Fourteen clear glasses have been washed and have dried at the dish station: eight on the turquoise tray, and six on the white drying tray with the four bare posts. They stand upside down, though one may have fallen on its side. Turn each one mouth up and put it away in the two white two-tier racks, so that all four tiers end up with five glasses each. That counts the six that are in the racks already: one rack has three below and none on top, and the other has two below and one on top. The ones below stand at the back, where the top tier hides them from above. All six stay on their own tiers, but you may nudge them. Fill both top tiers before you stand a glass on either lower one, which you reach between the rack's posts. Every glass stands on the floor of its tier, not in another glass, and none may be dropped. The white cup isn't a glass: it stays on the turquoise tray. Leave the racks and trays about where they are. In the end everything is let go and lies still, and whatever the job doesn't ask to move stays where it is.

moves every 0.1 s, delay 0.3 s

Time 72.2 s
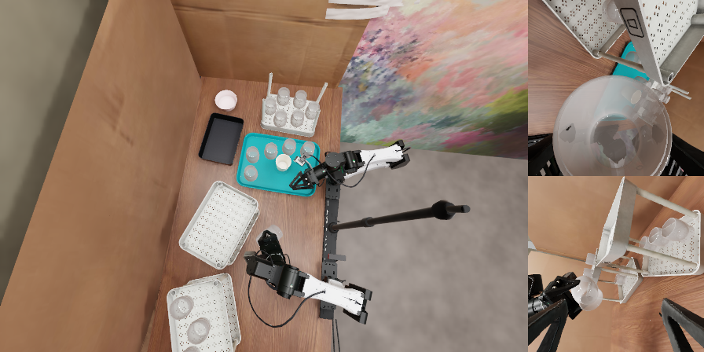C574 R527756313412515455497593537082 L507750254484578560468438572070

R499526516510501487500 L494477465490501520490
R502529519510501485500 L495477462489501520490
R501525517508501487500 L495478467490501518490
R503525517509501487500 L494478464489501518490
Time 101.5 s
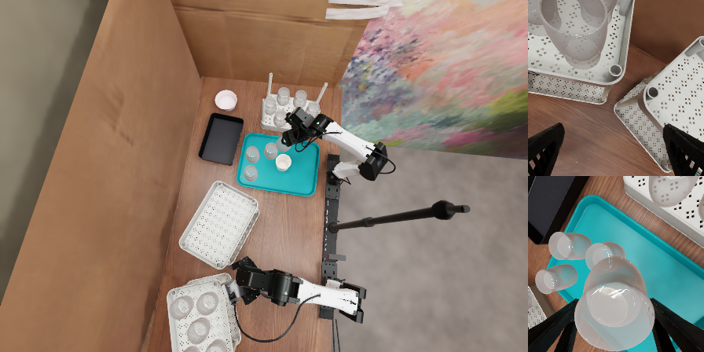C574 R527781373456589511581534548059 L479747223438578491465482592090

R487478456493493520490 L519489534517501494500
R490480459493493518490 L516490531515501494500
R491479457491493518490 L516492534516501493500
R491479455491492519490 L518493537516501491500
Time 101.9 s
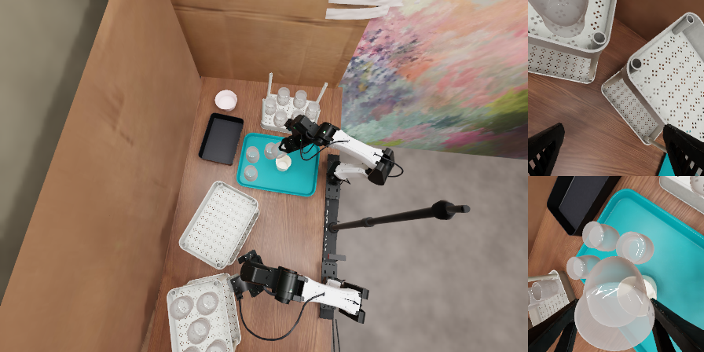C574 R523777363441580505571549551059 L486746230445583504465472589090

R493481459491492517490 L515496533514501491500
R496480458490491517490 L515495536515501490500
R496479455490490518490 L517497538516502488500
R497481460491491515490 L513498534514502489500
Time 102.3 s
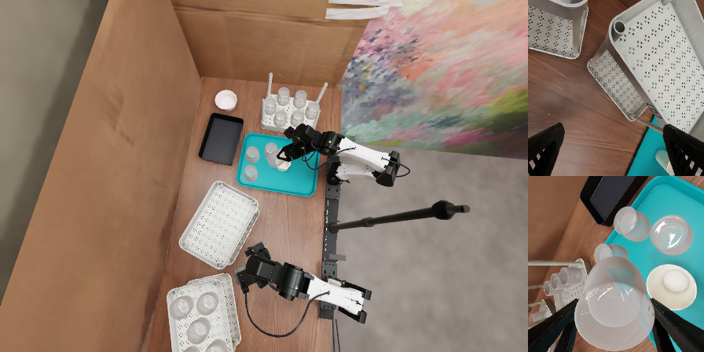C574 R519774352429570497558562553059 L493744239452586517464463586090

R499479460490490516490 L514496535514502489500
R499478459490490517490 L517493538515502488500
R502480463491490515490 L515494534513501489500
R504478463490490515490 L517492535514501488500
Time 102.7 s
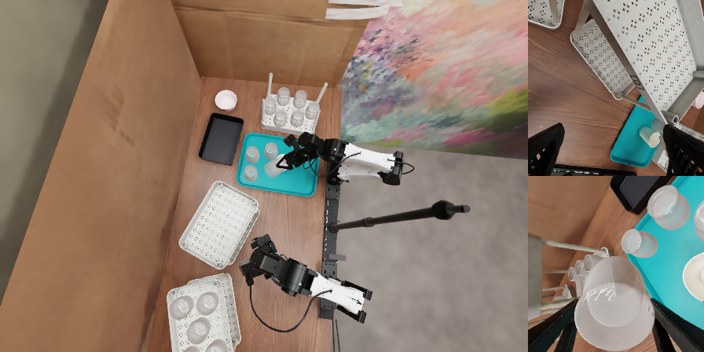C574 R517771341420558486544573553059 L499742247461587529462456582090

R503476461489489516490 L519491537515502486500
R504478466491490514490 L515493532513502488500
R507476467490490514490 L517492534514502487500
R507473467490490517490 L520491536515502485500
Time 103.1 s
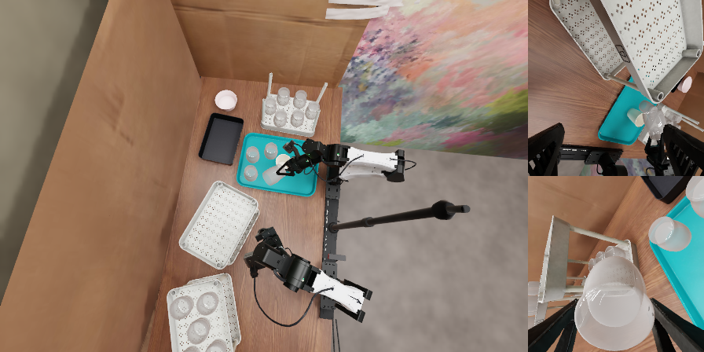C574 R516768331414545475527581551059 L506740256471586541460450577090

R507475473492492514490 L516492531512502487500
R509475475492492514490 L517492530513502486500
R508473476492493516490 L518491531513503485500
R508475480493494514490 L514493526511502487500
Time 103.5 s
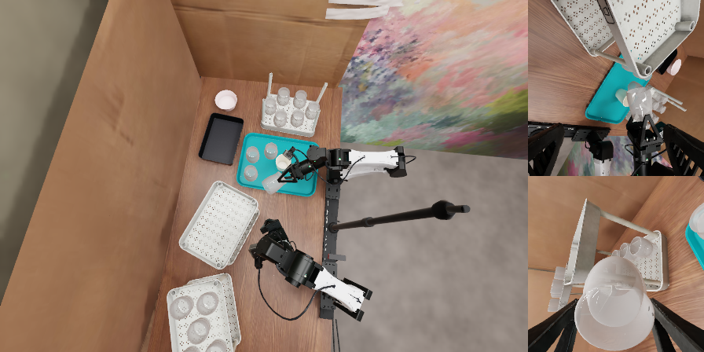C574 R515763321411529464510588547059 L512736264481583553457444571090

R509476483493494512490 L512495527510502488500
R509476485493495512490 L510497527510502488500
R511475484493494513490 L510498528509503488500
R511477487494495511490 L509502523507502488500
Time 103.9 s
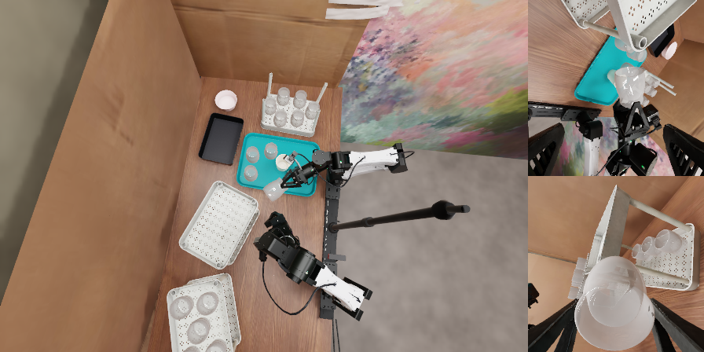C574 R516759315412516456495591541059 L517734270491578562452442566090

R510479489495496510490 L504508520504501490500
R510480490495497509490 L500512517501501492500
R511480491495497509490 L499513515500501494500
R511481493495497509490 L497514515500500495500
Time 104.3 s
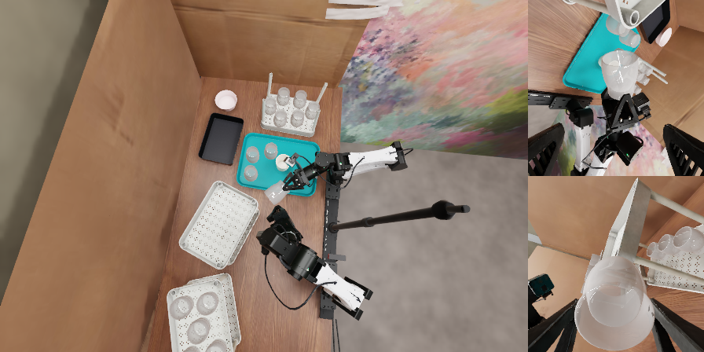C574 R517755311413506451485592536059 L520731276497572569450439562090

R510481494495497509490 L497515514499500495500
R510481493495497508490 L498514513499500495500
R510482494496497507490 L497512511499500496500
R509484496497498506490 L497511509498500496500
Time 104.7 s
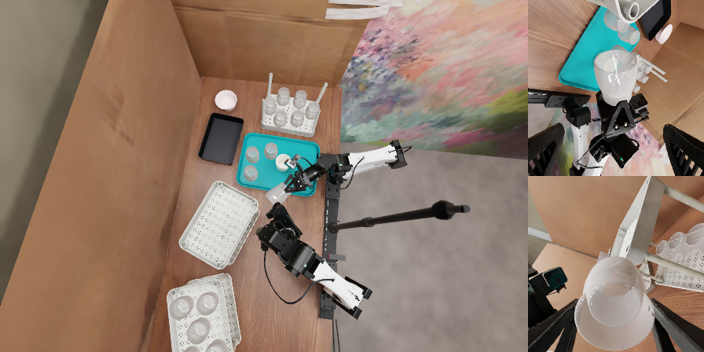C574 R518753308414500448480592533059 L520733278499571570449439561090

R508485497497499506490 L498510507498500496500
R508485498497499506490 L497509507498500496500
R508485498497499506490 L497509507498499496500
R507485499498499506490 L497509507498499496500
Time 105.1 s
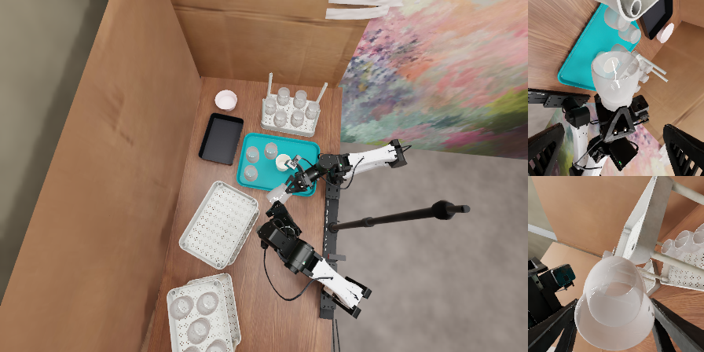C574 R519752307415497447477592531059 L520734280500571570449439561090

R506488499498499505490 L497507505499499497500
R503494499 L498503503
R502497499 L499501501
hold
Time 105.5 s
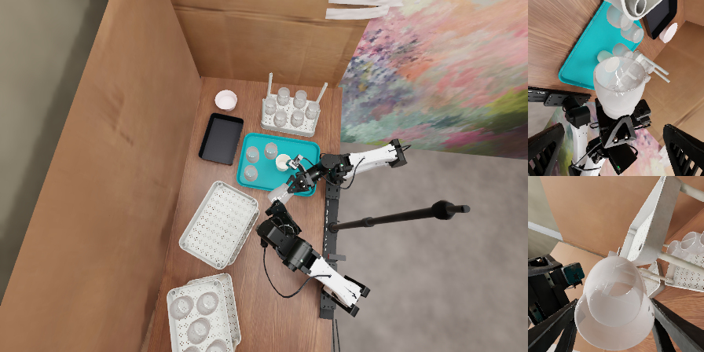C574 R520750307416493447474592530059 L519736281502572570447441562090

hold
hold
L498508508500502499500
L497514516500504498500
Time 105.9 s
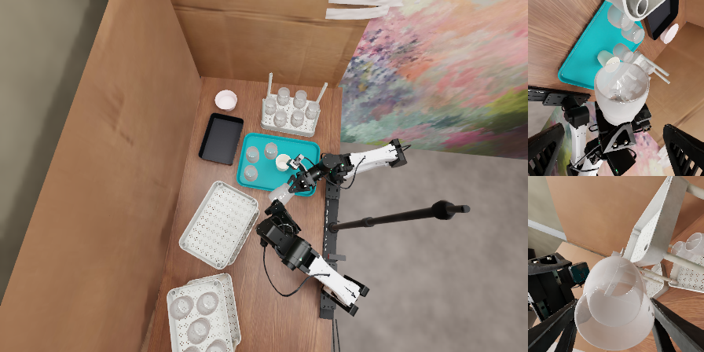C574 R521748306416491446472592529059 L519736282502572570446442561090

L497521521499503497500
L497524521499502498500
L500524520
L501523519
